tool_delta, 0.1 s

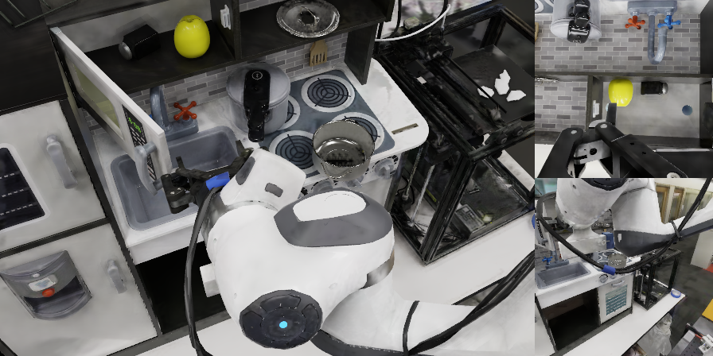R -80 601 492, -28 40 87, -95 3 -32, 79. Camera 1399, 0 80 60, 100 0 0

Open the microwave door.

R508531493504501505499
